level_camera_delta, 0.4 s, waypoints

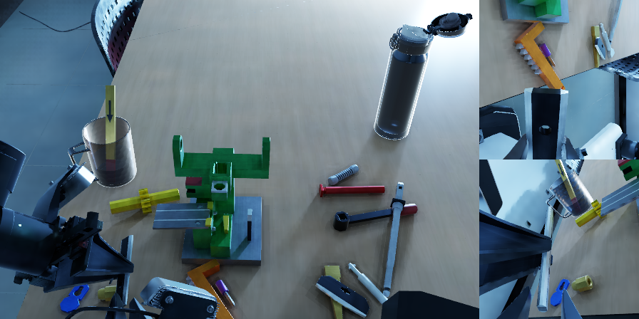R -127 491 313, -35 13 93, 73 66 18, 20. L -142 476 355, 74 65 20, 68 -71 -18, 23. Camera 600, 0 65 76, 100 0 0

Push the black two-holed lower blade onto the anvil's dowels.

R496501504500499500480 L500500500500500500477
